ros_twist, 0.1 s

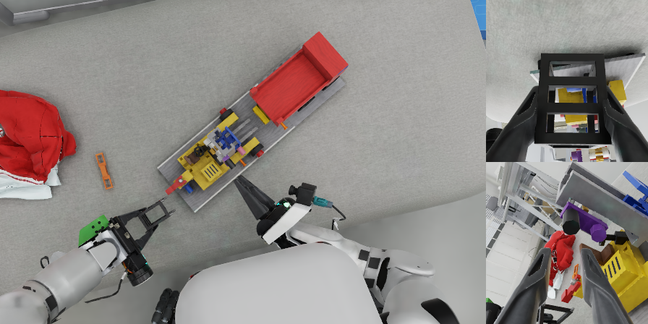R 247 -11 118, 88 47 1, 25 -43 -87, 19. L 221 183 57, 30 -49 -82, 93 35 13, 34. Camera 204 9 1023, 9 -3 -100, -22 -97 1

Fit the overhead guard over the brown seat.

right_twist: {linear: {x: 0.000, y: 0.000, z: 0.000}, angular: {x: 0.00, y: 0.00, z: 0.00}}
right_gripper: {position: 0.020}
left_twist: {linear: {x: 0.006, y: 0.007, z: 0.005}, angular: {x: -0.04, y: 0.03, z: 0.07}}
left_gripper: {position: 0.000}
